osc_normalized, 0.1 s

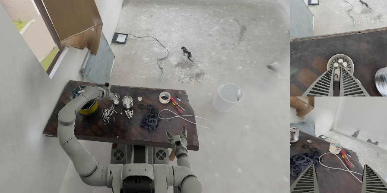R 368 -255 177, 93 2 -36, 13 -94 30, 119. L 720 240 55, 49 -14 -86, -27 -96 1, 14. Camera -146 -13 1354, 55 -2 -83, -1 -100 2

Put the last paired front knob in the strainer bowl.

[0.000, 0.000, 0.000, 0.000, 0.000, 0.000, -0.98, 0.003, -0.006, -0.032, 0.000, 0.000, 0.000, 0.83]
